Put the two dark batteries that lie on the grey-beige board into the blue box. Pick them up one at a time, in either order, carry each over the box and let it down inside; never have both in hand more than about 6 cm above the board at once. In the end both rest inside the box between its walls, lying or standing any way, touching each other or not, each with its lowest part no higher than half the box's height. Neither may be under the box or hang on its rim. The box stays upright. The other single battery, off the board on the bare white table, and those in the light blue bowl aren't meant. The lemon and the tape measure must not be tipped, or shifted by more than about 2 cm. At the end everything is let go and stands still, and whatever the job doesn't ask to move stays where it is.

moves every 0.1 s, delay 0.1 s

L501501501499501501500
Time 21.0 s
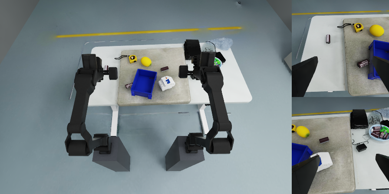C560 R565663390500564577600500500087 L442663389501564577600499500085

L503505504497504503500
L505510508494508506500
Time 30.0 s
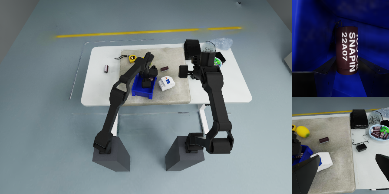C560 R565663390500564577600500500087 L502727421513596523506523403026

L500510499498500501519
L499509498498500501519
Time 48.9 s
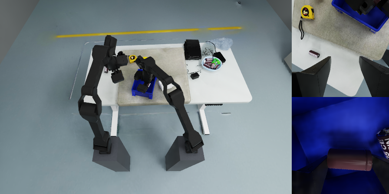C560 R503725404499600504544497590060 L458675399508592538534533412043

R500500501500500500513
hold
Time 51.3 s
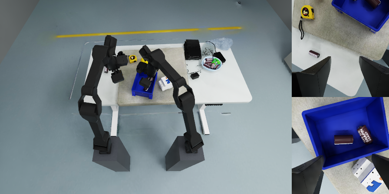C560 R506696399489598518545488589074 L458675399508592538534533412043

hold
hold
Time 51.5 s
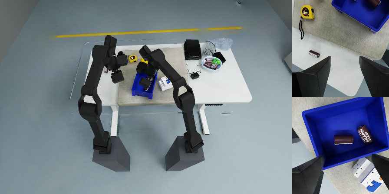C560 R506696399489598518545488589074 L458675399508592538534533412043

hold
hold
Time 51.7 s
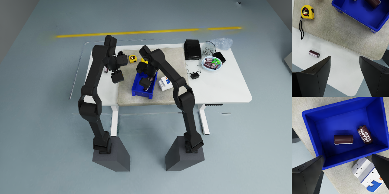C560 R506696399489598518545488589074 L458675399508592538534533412043

done
